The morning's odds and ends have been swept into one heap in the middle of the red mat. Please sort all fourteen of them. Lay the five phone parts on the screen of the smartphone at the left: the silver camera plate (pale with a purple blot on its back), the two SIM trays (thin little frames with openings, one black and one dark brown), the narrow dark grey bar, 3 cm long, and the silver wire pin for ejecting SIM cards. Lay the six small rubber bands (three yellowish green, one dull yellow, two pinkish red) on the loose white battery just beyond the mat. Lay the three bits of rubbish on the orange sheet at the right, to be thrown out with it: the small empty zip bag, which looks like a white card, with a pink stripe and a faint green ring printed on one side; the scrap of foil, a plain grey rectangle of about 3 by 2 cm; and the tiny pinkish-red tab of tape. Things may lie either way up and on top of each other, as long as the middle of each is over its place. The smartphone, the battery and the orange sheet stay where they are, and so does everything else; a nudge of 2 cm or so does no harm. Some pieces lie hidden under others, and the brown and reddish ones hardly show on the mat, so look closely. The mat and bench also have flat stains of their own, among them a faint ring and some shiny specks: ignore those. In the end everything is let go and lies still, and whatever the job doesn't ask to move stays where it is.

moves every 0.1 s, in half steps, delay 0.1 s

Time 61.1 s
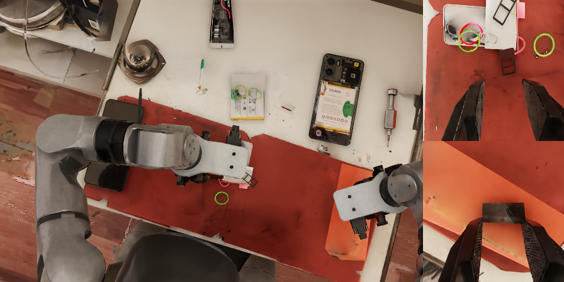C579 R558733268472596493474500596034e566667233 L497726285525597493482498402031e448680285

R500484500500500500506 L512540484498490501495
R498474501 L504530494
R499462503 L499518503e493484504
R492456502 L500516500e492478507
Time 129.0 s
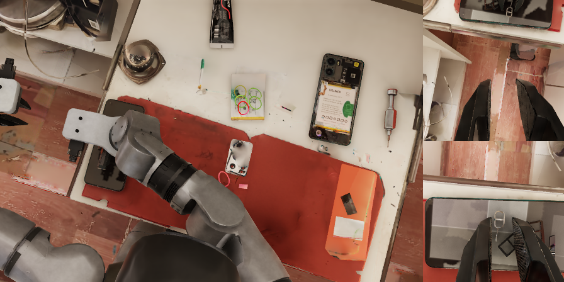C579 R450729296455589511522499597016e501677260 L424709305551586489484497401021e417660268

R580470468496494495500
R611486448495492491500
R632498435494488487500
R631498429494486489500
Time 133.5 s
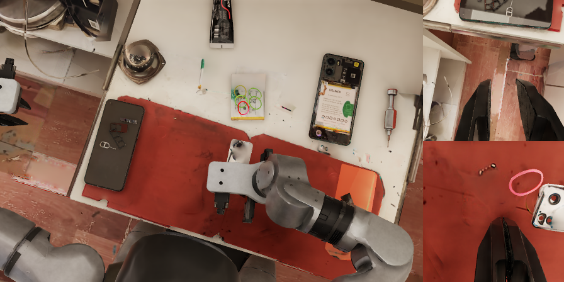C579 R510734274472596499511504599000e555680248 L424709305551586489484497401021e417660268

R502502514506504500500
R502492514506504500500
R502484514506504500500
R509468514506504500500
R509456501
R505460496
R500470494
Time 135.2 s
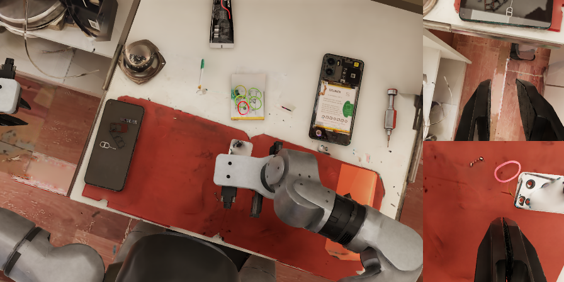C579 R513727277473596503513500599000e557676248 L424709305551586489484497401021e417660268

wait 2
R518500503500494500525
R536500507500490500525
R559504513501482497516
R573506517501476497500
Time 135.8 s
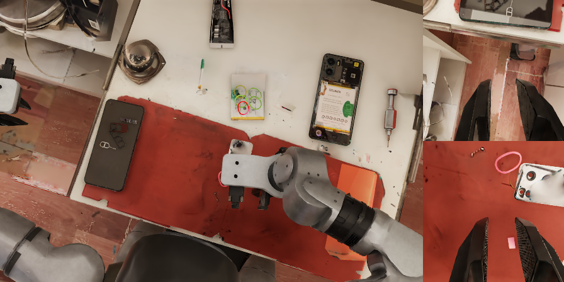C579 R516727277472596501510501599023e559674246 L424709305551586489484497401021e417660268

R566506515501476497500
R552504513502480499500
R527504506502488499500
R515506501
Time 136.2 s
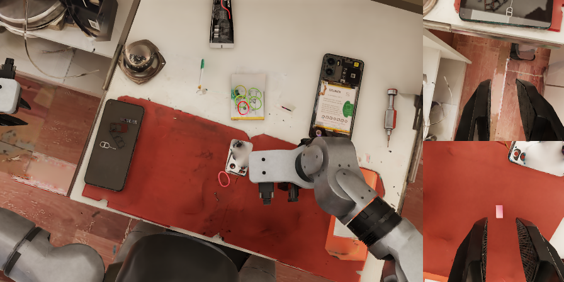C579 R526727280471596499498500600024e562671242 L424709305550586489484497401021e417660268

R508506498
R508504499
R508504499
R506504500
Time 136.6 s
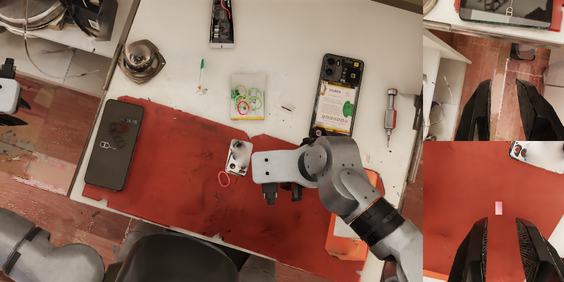C579 R526727280471596499496500600024e562671241 L424709305550586489484497401021e417660268

R506504500
R504502499
hold
hold
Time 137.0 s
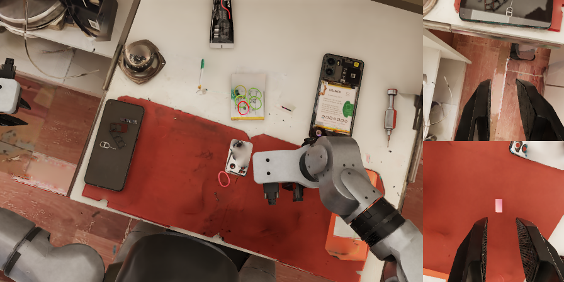C579 R527728280472596499497500600024e562672241 L424709305550586489484497401021e417660268

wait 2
R493518498498498501491
R486536496498496501491
R487538500500498500495
R496528501
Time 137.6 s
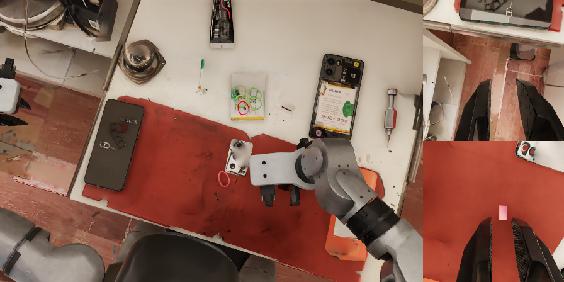C579 R526731279472596497495501600016e561673242 L424709305550586489484497401021e417660268

R499518503
R499512503
R497506503
R499504503
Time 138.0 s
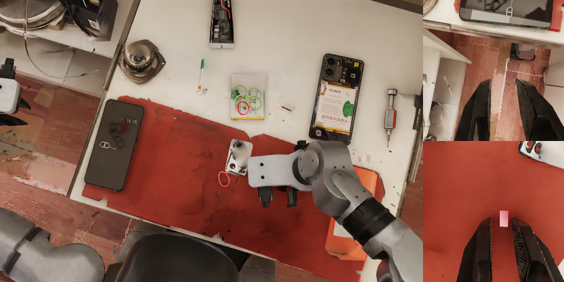C579 R526734279472596498496501600016e561675242 L424709305550586489484497401021e417660268

R499504503
R499502503
R499502503
R499504503
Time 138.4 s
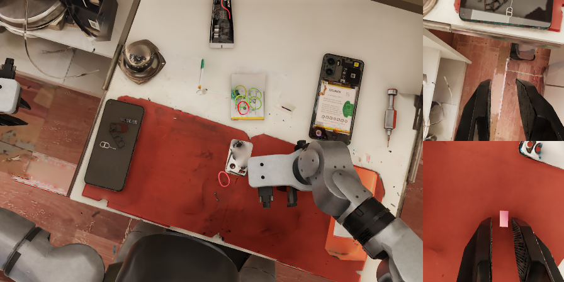C579 R526734279472596497495501600016e561675242 L424709305550586489484497401021e417660268

R499502503
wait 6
R499502503502500499484
R499502503502500499484
R499502509504500501495
R499502509504502499495
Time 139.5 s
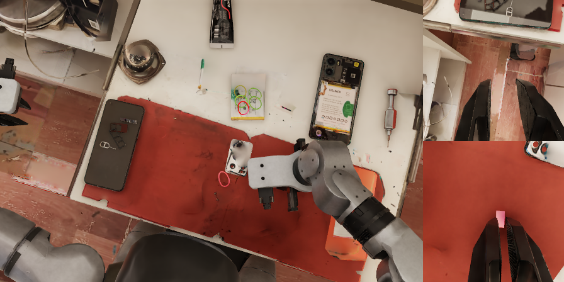C579 R526734278472596495494503600006e561675242 L424709305550586489484497401021e417660268

R499502509504500501495
R499494509
R499484509
R503470510
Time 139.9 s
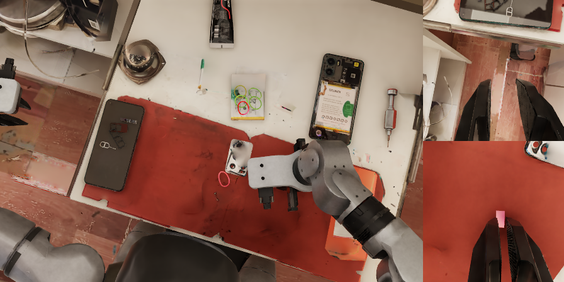C579 R526734278472596496494502600006e561675242 L424709305550586489484497401021e417660268

R508456504
R507460502
R502468499
R497480499
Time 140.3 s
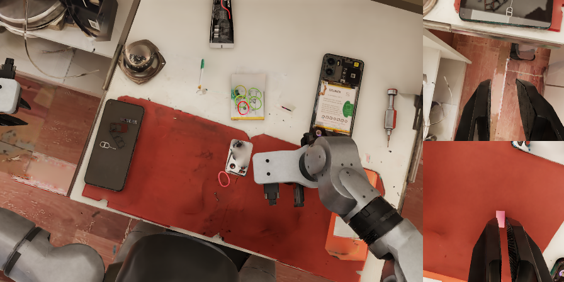C579 R528729280474596498495500600006e562672242 L424709305550586489484497401021e417660268

R496486499
R494490500
R496492499
R496492499
R496492499
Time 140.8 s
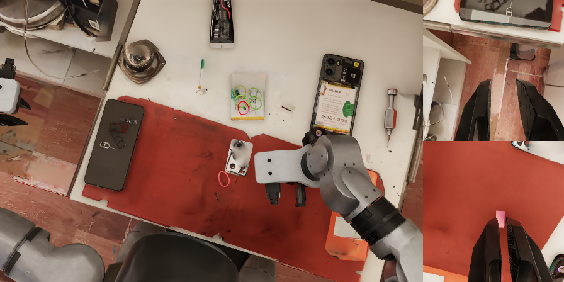C579 R528728280473596498495500600006e562671241 L424709305550586489484497401021e417660268

R496494499
R498496501
hold
hold
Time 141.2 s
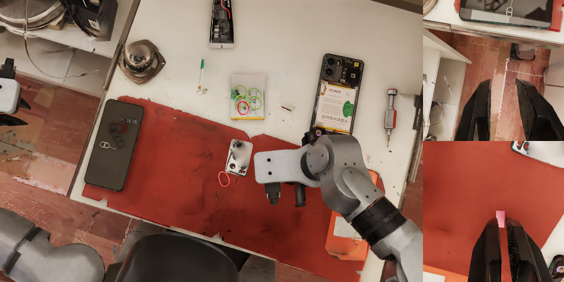C579 R528727280472596498495501600006e562671241 L424709305550586489484497401021e417660267

hold
hold
R522500497 L524504497501502502540
R542500495 L548510493501502504540
R580500489 L588524478496504508540
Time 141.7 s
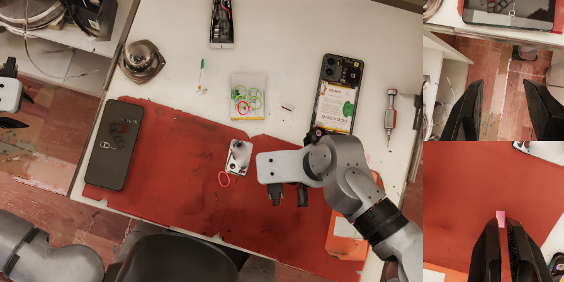C579 R530727279472596498495500600006e563671240 L426708305551586491484500401045e417659266

R604502484 L616540467494508513526
R622502482 L638542464495510516513
R622502482 L645538468499512515500
R596516486 L646532472500510515500
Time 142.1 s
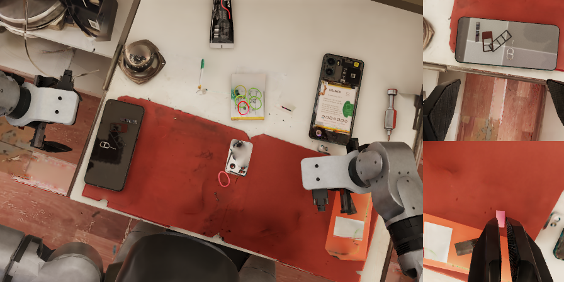C579 R548727277471596498495501600006e565669234 L446713301546588489482497402079e415655262

R570530488 L647528474502510514500
R537536492 L647524474504504513500
R519534494 L645524475504502513500e584506585
R509524495 L643522475505500515500e605518584
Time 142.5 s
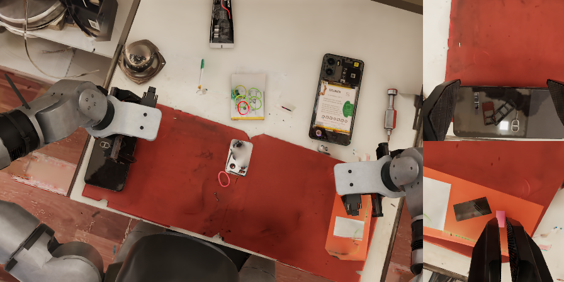C579 R558731276470595499494500600006e565671233 L472720297537592487476496403080e425653274

R508516491 L647518480506500513500
R506510492 L642508484510500512500
R506508492 L627510491507496510500
R506508492 L596506497506496506500
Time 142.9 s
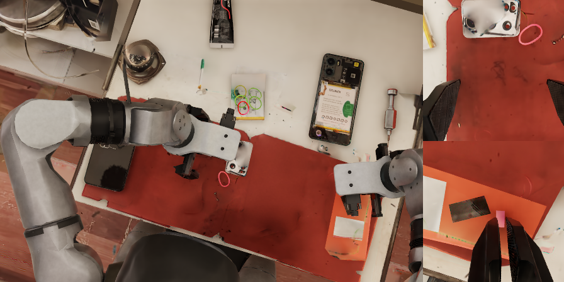C579 R558732276470596499494499600006e565672234 L498725291526596488473495404080e447657286

R506508492 L570500503505496503500
R504506494 L538494507504496501500
R503502497 L521492506
L511490507e498506501
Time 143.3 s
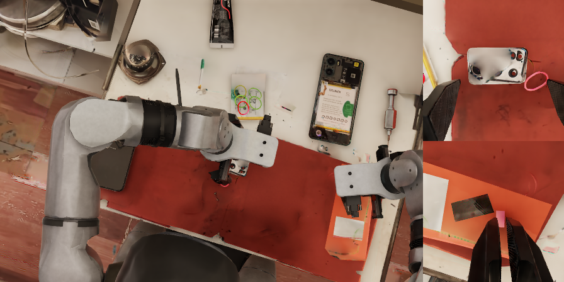C579 R559733275471596498494500600006e565672234 L508727290523597489475495403080e460659287

L509490503e498506501
L509488503505504496500
L509488503505504496500
L506492500
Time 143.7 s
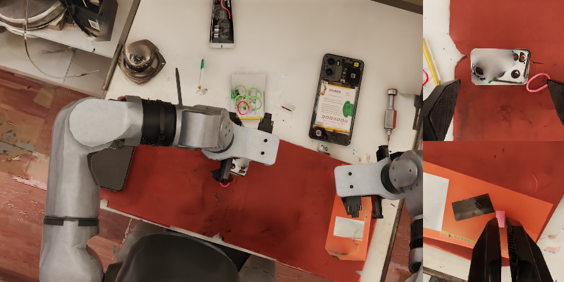C579 R559733275471596498494501600006e565672234 L508727291523597490476496403080e460660287

L504496501
hold
hold
hold
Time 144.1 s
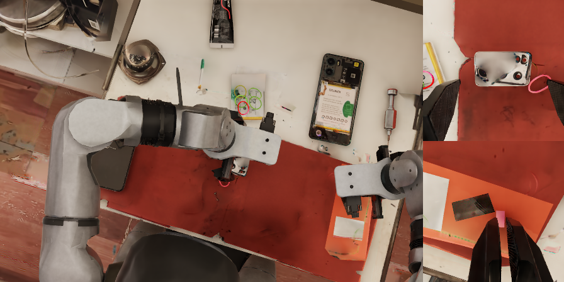C579 R559733275471596498494501600006e565672234 L509726291524597491475497403080e460660287

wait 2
R500498500501502497514 L505518496498498501492
R500494500499502498508 L511536494498498501492
R498484501 L511536496500498500495
R497474503 L506528506
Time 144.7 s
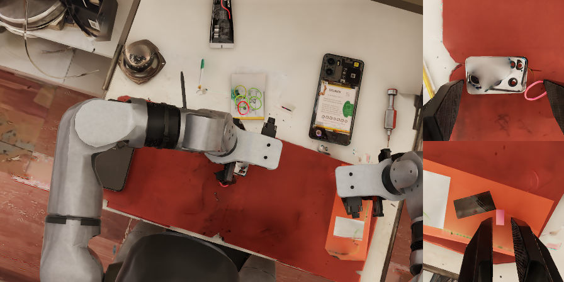C579 R560733275472596498496501600014e565672233 L510729289523597489474495403073e462662287

R497460503 L502518506
R495452504 L501514504
R491466505 L501512504
R491482505 L501510502
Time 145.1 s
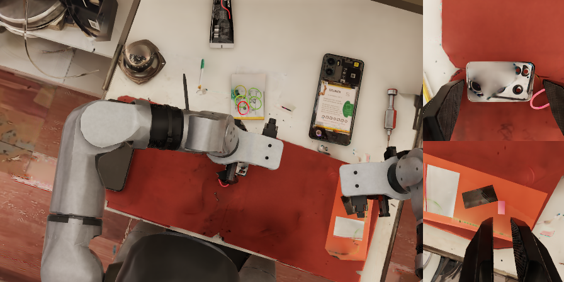C579 R560727274474597497495502600014e566669232 L511732290524597490475496403072e462664287

R492492507 L498506501
R494492506 L498506501
R494494506 L498506501
R494494506 L498506501
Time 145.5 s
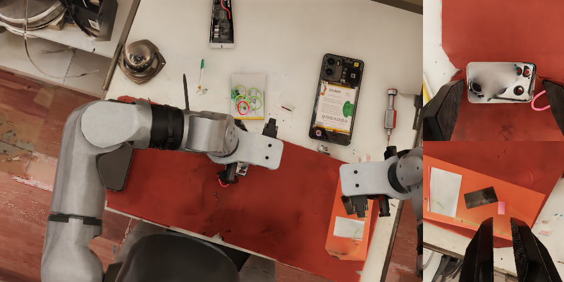C579 R560726274474596497495502600014e566668232 L511732290524597490475496403072e462664287

R497496505 L498506501
R497498503 L498506501
R499498503 L498506501
L498506501
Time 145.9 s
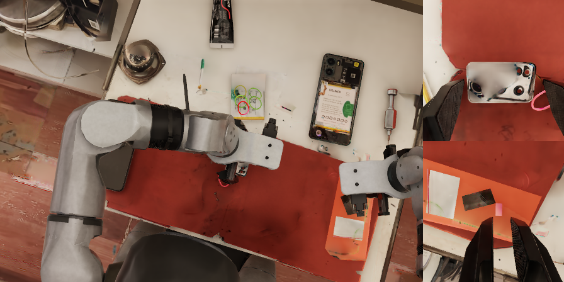C579 R559726275473596498495501600014e566668232 L511732290524597490475496403072e462664287

L498506501
L498506501
L498506501
L498506501500500500482
L500506500500500500482
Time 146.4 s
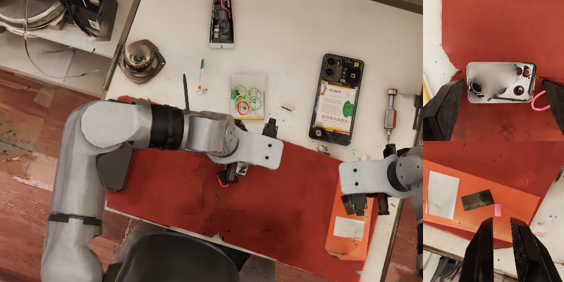C579 R559725275473596498495501600014e566668232 L511732290524597491475497403068e462664287

L498506494498500501491
L498504494496500501494
L498504494498500501494
L498504494498502501494
L499494496499502503504
L497486497
L493472498
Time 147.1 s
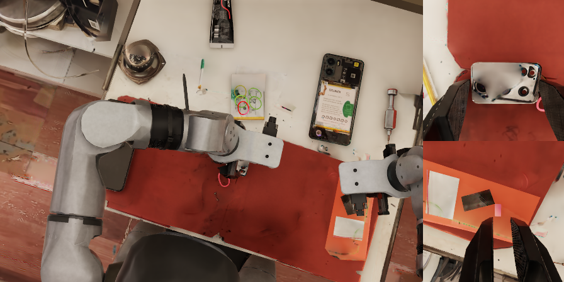C579 R559725275473596498495501600014e566668232 L511732291524597491475498403061e462664287

L493458504
L493460504
L496468501
L500480500
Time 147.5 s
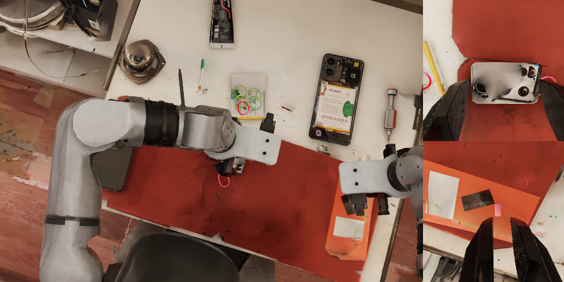C579 R559725275473596498495501600014e566668232 L509727291523597491475497403061e461661287

L503486501
L505488503
L505488503
L506490504
L506490504
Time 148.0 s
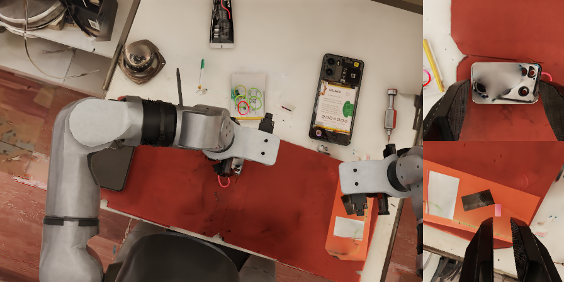C579 R559725275473596498495501600014e566668232 L508726291523597490475496403061e460660287

L503492503
L503494501
hold
hold
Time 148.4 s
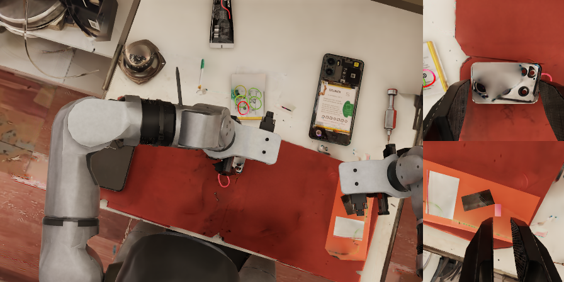C579 R559725275473596498495501600014e566668232 L509725291524597491475497403061e460659287

hold
hold
R480502502502496499530 L474500498
R457502503501494502530 L448500496
R416504508500490500517 L402502489
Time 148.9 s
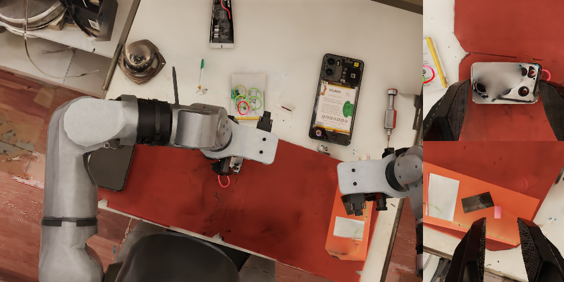C579 R557726275472596498494501600034e566668232 L506724292524597491475497403061e456659287

R392506509499490498500 L372506480
R371508510499488498500 L351506474
R368510509499488498500 L351506468498508501500e358500430
R369510510499486496500 L349508467498508501500e366504404
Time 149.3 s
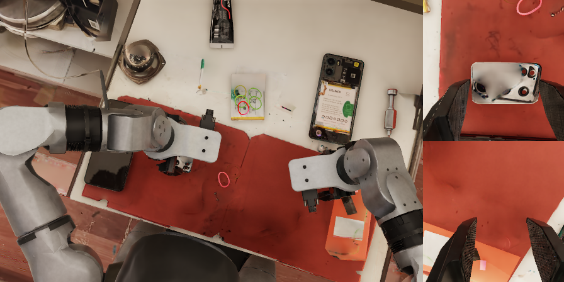C579 R537726277470595496487500599043e564669237 L483723291525596492480498402061e435656281

R371510510501488496500 L352506470498510501500
R383510510500490494500 L383512476500514500500
R398510509502492493500 L402526475497512503500
R427510509503494495500 L447536479494512502500
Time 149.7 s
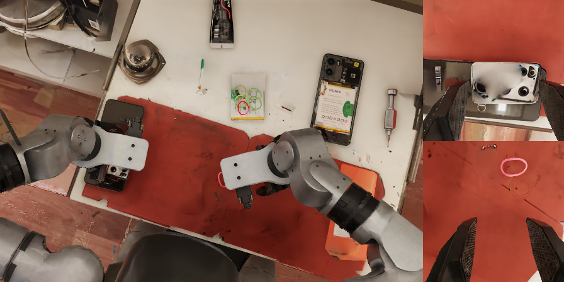C579 R512726279471595492477501597043e556673249 L458724288526596493479499402061e416656264

R450508508503498495500 L474540490497506503500
R479504507 L493530490
R494502508 L491518492
R504502507 L491510492
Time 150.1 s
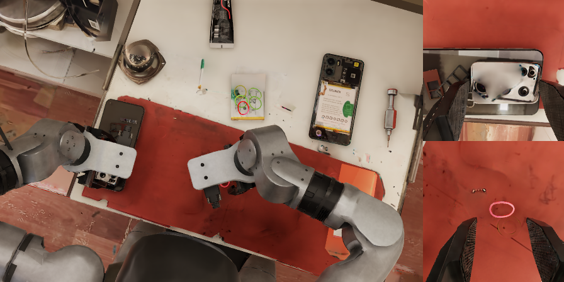C579 R503727279472596491475502597043e550675255 L455728287526596491474498403061e415656262

R502502506 L493510490
R501502504 L493510490
R501502504 L493510490
L495506491
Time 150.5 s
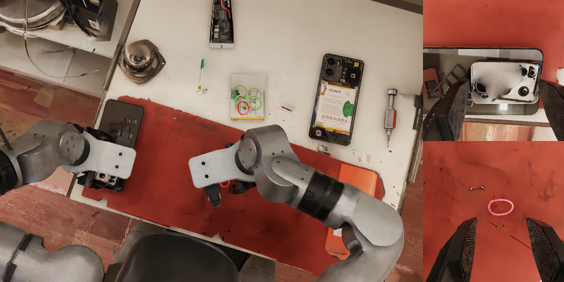C579 R503728280473596492476501597043e550675255 L454728286525596490475497403061e415657262

L496504495
L499502496
hold
hold
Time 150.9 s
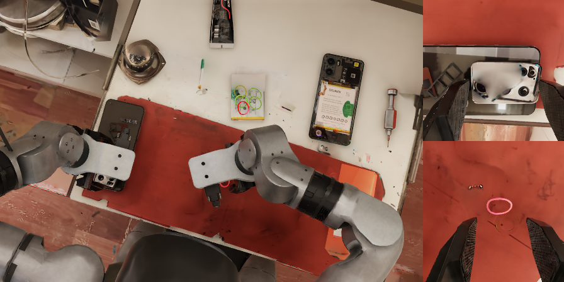C579 R504728280473596493475501597043e550675255 L454729286525596490475496403061e415657262

hold
R492516496500498500491 L498498501500498500514
R486534494500496500491 L498494501500498500510
R490538495500498500495 L500486500500500500505
R499532498 L503478501
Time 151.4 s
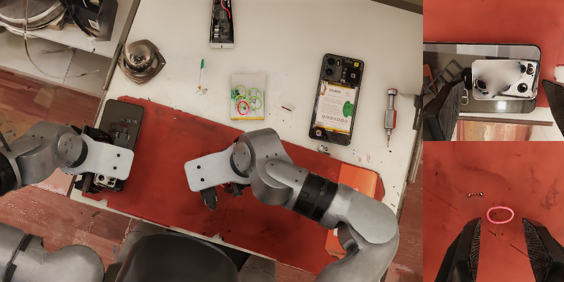C579 R501732279473596492473500596035e549677256 L453729286524596490476496403071e414656261

R503522501 L504466501
R502514499 L504460499
R502508499 L504472499
R502506499 L504486499
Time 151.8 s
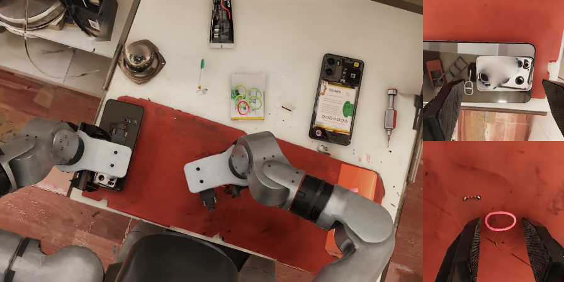C579 R501734280473596493474500596035e548679256 L453724286525597491476497403071e413656259

R502504499 L504496499
R501504497 L504496501
R499504498 L503496501
L503496501
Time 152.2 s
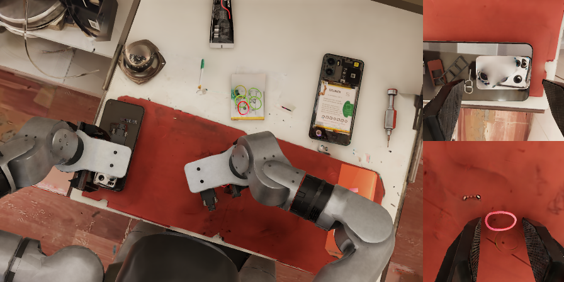C579 R502734280473596493474500596035e548679255 L453723286524597491476497403071e413655258

hold
hold
hold
hold
R499502498498500501483
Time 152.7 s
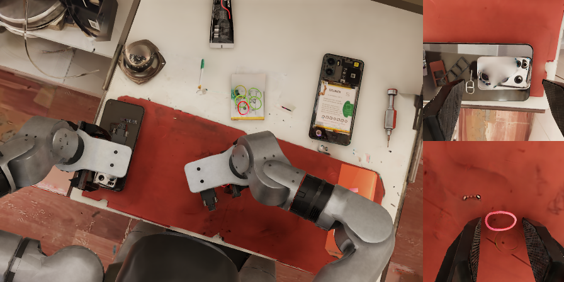C579 R502734280473596493474500596035e548679255 L453722286524597491475497403071e413655258

R499502498498500501483
R501502497500500500490
R501502497500500500493
R502502499500500500493
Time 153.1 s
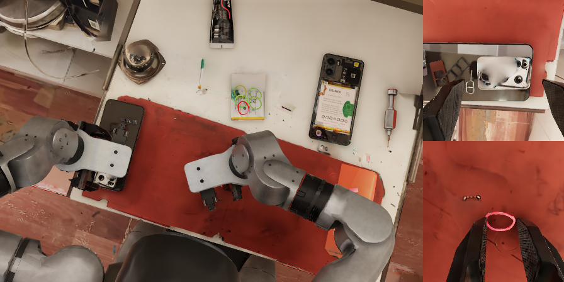C579 R502734280473596493473500596025e548679255 L453722286524597491475497403071e413655258

R502502499500500500493
R502492499
R502484499
R506468500500502500504
R508454504
R508458504499500503490
R504468501
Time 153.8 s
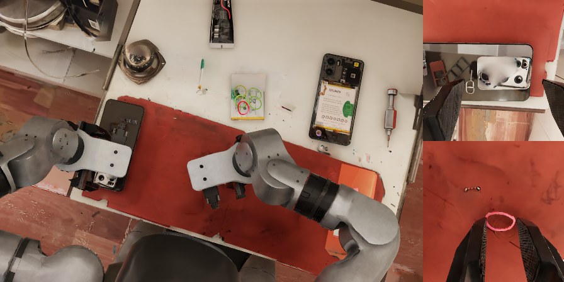C579 R503730280474596494474499597025e549677255 L453722286524597491475497403071e413655258

R502480499499498503504
R498484501
R498488501
R498488501
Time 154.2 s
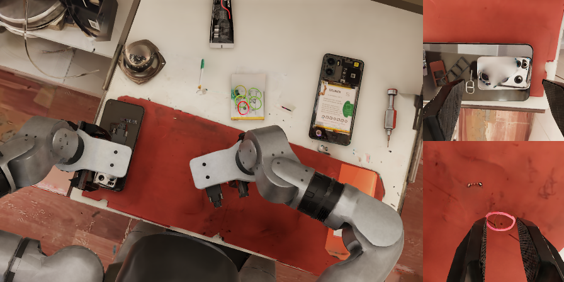C579 R504728280474596493474500597025e550675255 L453722286524597491475497403071e413655258

R498490501
R498490501
R498492501
R498496501
hold
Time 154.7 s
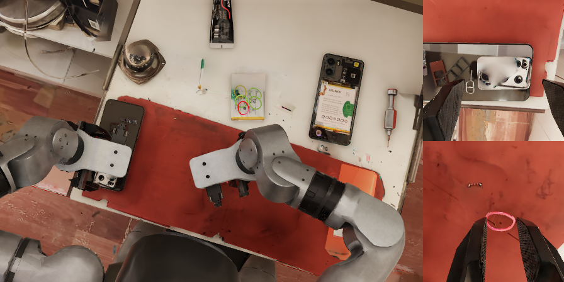C579 R504727281473596493474500597025e550675255 L453722286524597491475497403071e413655258

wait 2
R509500520500512500500
R515500541500522500500
R531500578499544498500
R542500604499558498500
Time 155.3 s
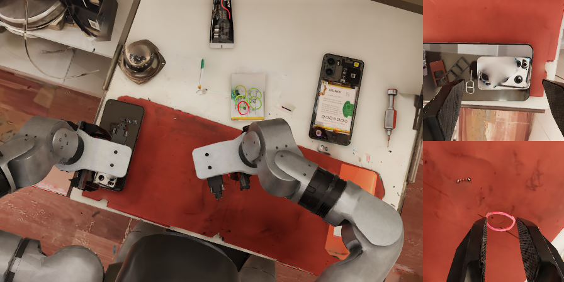C579 R505727285473596495482500598025e549674256 L453722286524597491475497403071e413655258

R550500623500568500500
R557502627500570500500
R549512600500556500500
R547524573499544498500
